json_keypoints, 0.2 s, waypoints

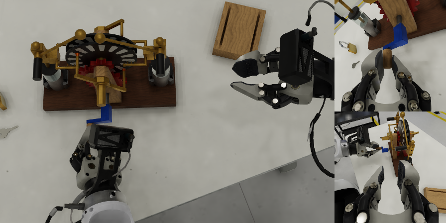R 443 -139 239, 40 89 -24, 91 -41 -1, 25. L 472 118 65, 93 -2 -37, -22 -84 -50, 16. Camera 204 50 925, 30 -9 -95, -29 -96 0
{"right": {"points": [395.3, -245.0, 268.2, 422.4, -129.5, 239.3, 463.2, -147.8, 239.0]}, "left": {"points": [360.5, 120.8, 109.0, 468.1, 102.9, 55.8, 475.9, 133.1, 73.6]}}

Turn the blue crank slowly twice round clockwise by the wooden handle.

{"right": {"points": [395.1, -244.7, 267.7, 422.2, -129.3, 238.8, 463.0, -147.6, 238.6]}, "left": {"points": [357.8, 109.9, 141.8, 467.5, 98.9, 93.3, 471.8, 115.7, 103.4]}}
